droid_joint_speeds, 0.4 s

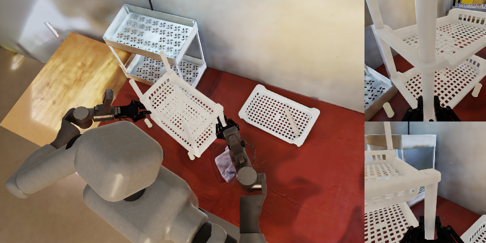R joints -8 29 -26 -115 17 7 19, 394 17 173, 59 80 -9, 80 -60 0, 17. L joints 65 38 -41 -119 -43 -8 -53, 283 300 174, 67 -70 -26, -72 -69 0, 17. Camera 0 -347 1240, 25 41 -88, 57 -80 -20

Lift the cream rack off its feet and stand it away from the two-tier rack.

[-0.11, 0.11, 0.15, -0.04, 0.10, -0.06, 0.03, 1.00, -0.07, 0.07, 0.12, -0.08, 0.05, 0.06, 0.11, 1.00]
